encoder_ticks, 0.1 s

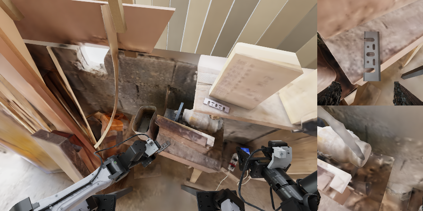R joints -43 40 67 -69 -34 -28, 191 -356 304, 83 -1 -55, 0 -100 1, 94. L joints -49 82 42 -6 5 5, 238 13 92, 38 -59 -71, -83 -55 1, 50. Camera 110 -3 785, 50 -2 -87, -2 -100 1
1557,2507,2808,1266,1659,1729,94,1495,2981,2530,1984,2105,2107,50

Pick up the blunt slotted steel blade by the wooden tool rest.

1557,2507,2808,1266,1659,1729,94,1481,3050,2506,2078,2092,2096,50
